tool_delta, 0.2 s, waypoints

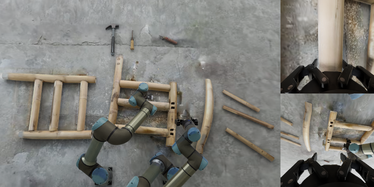R 333 1718 379, 0 86 51, -100 1 -3, 88. L 40 2136 592, -2 98 -21, -10 -21 -97, 88. Camera 2158, 1 95 31, 100 -1 0

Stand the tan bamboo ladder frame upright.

L500500500500500500460
